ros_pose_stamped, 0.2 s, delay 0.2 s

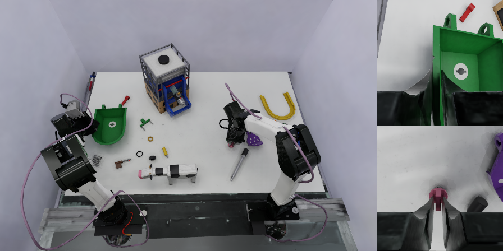R 309 -178 32, 27 -6 -96, -22 -98 -1, 10. L 399 455 76, 88 -12 -47, 6 -93 36, 9. Camera -169 60 981, 52 -3 -86, -3 -100 2
right_pose: {position: {x: 0.3095, y: -0.1776, z: 0.0318}, orientation: {x: 0.984, y: -0.111, z: 0.140, w: 0.012}}
right_gripper: {position: 0.0104}
left_pose: {position: {x: 0.3993, y: 0.4547, z: 0.0760}, orientation: {x: 0.847, y: 0.122, z: 0.496, w: 0.144}}
left_gripper: {position: 0.0095}

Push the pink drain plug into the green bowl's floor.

right_pose: {position: {x: 0.3078, y: -0.1782, z: 0.0534}, orientation: {x: 0.984, y: -0.111, z: 0.136, w: 0.012}}
right_gripper: {position: 0.0000}
left_pose: {position: {x: 0.3995, y: 0.4549, z: 0.0762}, orientation: {x: 0.848, y: 0.121, z: 0.497, w: 0.143}}
left_gripper: {position: 0.0000}
